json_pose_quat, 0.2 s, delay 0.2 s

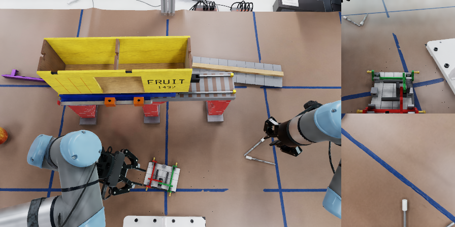R 357 -356 86, 9 5 -99, -79 -60 -10, 25. L 242 77 64, -16 -68 -71, -97 22 0, 41. Camera 188 -17 806, 35 -1 -94, -1 -100 1
{"right": {"position": [0.357, -0.356, 0.086], "rotation": [0.042, -0.893, 0.446, -0.032], "gripper": 0.025}, "left": {"position": [0.242, 0.077, 0.064], "rotation": [0.297, 0.577, -0.723, 0.236], "gripper": 0.041}}

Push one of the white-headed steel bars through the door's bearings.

{"right": {"position": [0.378, -0.374, 0.037], "rotation": [0.043, -0.893, 0.446, -0.035]}}
